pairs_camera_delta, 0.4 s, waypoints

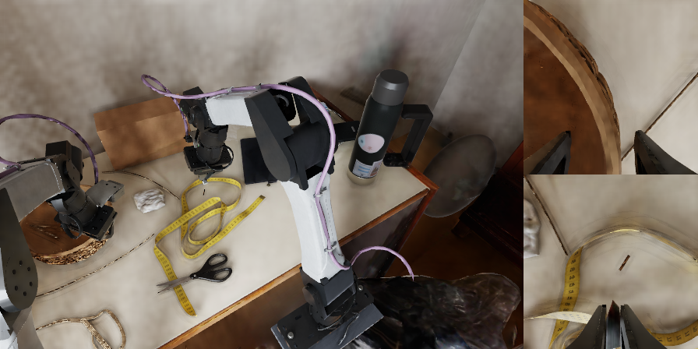R -149 3 845, -26 58 77, 88 -18 44, 9. L -368 127 753, -3 52 85, 95 29 -14, 42. Camera 712, 1 -67 -74

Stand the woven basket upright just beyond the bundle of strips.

R: position x=-2 y=-6 z=-3 rotation rx=+0.7 ry=-0.4 rz=+0.5 grip=-6 | L: position x=+0 y=+0 z=+0 rotation rx=+0.2 ry=-0.4 rz=-0.1 grip=-41
